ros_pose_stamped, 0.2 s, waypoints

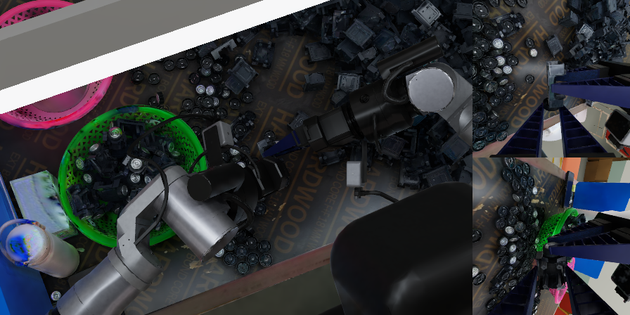R 358 -41 150, 5 87 -50, -8 50 86, 40. L 324 -30 149, 21 -57 -79, -7 -82 57, 23. Camera 100 142 1211, 25 -11 -96, -41 -91 0
right_pose: {position: {x: 0.3580, y: -0.0406, z: 0.1502}, orientation: {x: -0.021, y: 0.865, z: 0.499, w: 0.041}}
right_gripper: {position: 0.0401}
left_pose: {position: {x: 0.3242, y: -0.0295, z: 0.1485}, orientation: {x: 0.947, y: -0.002, z: 0.110, w: 0.303}}
left_gripper: {position: 0.0231}

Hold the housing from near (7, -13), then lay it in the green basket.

right_pose: {position: {x: 0.3565, y: -0.0399, z: 0.1505}, orientation: {x: -0.022, y: 0.865, z: 0.500, w: 0.039}}
right_gripper: {position: 0.0148}
left_pose: {position: {x: 0.3307, y: -0.0266, z: 0.1506}, orientation: {x: 0.946, y: -0.003, z: 0.118, w: 0.301}}
left_gripper: {position: 0.0060}
